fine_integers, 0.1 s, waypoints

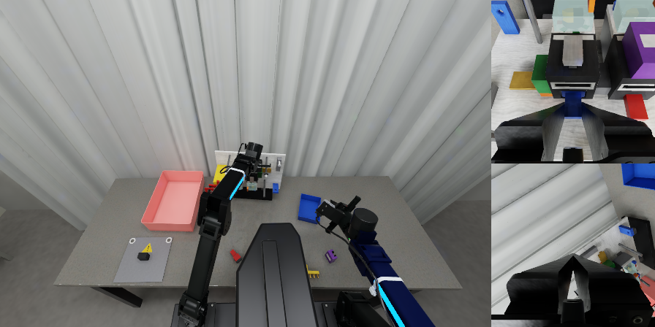R 328 -253 331, 94 5 -33, -31 49 -82, 0. L 583 46 267, 66 -8 -74, 10 99 -1, 20. Camera -105 74 996, 70 1 -72, -1 -100 -1
32784,-25278,33099,-10208,16779,-6639,0,58342,4614,26678,1184,24067,-640,1977

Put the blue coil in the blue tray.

32768,-25208,33048,-10202,16719,-6646,0,58358,4604,27277,1014,24055,-626,0
